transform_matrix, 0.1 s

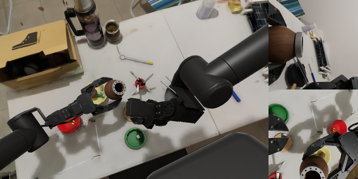R 282 22 191, 24 45 -86, 92 -38 6, 16. L 403 55 183, 21 -96 -19, -93 -14 -33, 80. Camera 166 63 862, 30 -10 -95, -32 -95 0
right matrix: 0.300 0.923 0.241 0.282 0.809 -0.380 0.448 0.022 0.505 0.060 -0.861 0.191; gripper: 0.016
left matrix: -0.291 -0.933 0.212 0.403 -0.251 -0.139 -0.958 0.055 0.923 -0.332 -0.193 0.183; gripper: 0.080

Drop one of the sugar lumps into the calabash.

right matrix: 0.331 0.903 0.276 0.293 0.786 -0.425 0.448 0.019 0.522 0.068 -0.850 0.207; gripper: 0.000
left matrix: -0.283 -0.927 0.246 0.391 -0.206 -0.191 -0.960 0.055 0.937 -0.323 -0.137 0.175; gripper: 0.038
